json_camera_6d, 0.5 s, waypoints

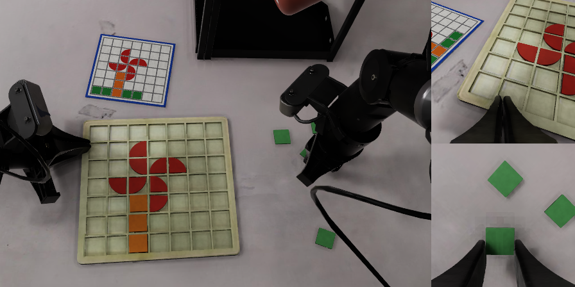R 150 16 758, -22 34 92, 65 -65 39, 24. L -197 5 751, 70 -1 71, 40 83 -39, 0. Camera 702, 10 -45 -89
{"right": {"position": [0.150, 0.016, 0.758], "rotation": [-0.733, -0.676, 0.078, 0.646, -0.654, 0.394], "gripper": 0.024}, "left": {"position": [-0.197, 0.005, 0.751], "rotation": [0.585, -0.560, -0.587, 0.401, 0.829, -0.391], "gripper": 0.000}}

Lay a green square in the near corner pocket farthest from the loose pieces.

{"right": {"position": [-0.036, 0.079, 0.695], "rotation": [-0.396, -0.868, 0.300, 0.909, -0.325, 0.261], "gripper": 0.013}, "left": {"position": [-0.209, 0.027, 0.767], "rotation": [0.635, -0.580, -0.509, 0.410, 0.813, -0.415], "gripper": 0.000}}
